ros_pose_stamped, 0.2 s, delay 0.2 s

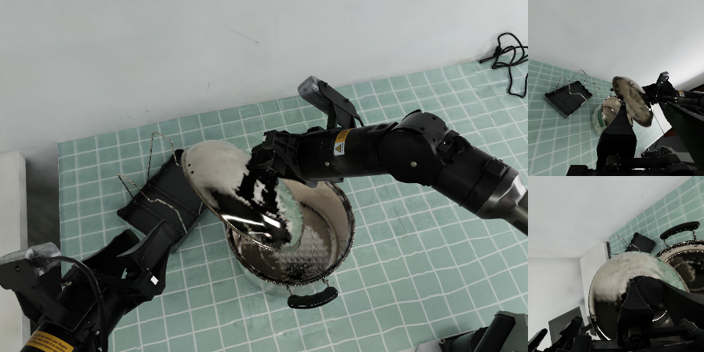R 310 -24 293, 44 60 -67, -16 -68 -72, 35. L 213 148 367, 76 -57 -30, -29 -72 63, 60. Camera 20 60 823, 45 -12 -88, -26 -97 0
right_pose: {position: {x: 0.3101, y: -0.0238, z: 0.2932}, orientation: {x: -0.899, y: 0.161, z: -0.179, w: 0.366}}
right_gripper: {position: 0.0347}
left_pose: {position: {x: 0.2131, y: 0.1476, z: 0.3668}, orientation: {x: 0.806, y: 0.031, z: 0.458, w: 0.373}}
left_gripper: {position: 0.0605}

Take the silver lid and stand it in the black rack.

right_pose: {position: {x: 0.3175, y: -0.0092, z: 0.3217}, orientation: {x: -0.849, y: 0.296, z: -0.082, w: 0.430}}
right_gripper: {position: 0.0000}
left_pose: {position: {x: 0.2240, y: 0.0788, z: 0.3825}, orientation: {x: 0.824, y: 0.072, z: 0.323, w: 0.460}}
left_gripper: {position: 0.0600}
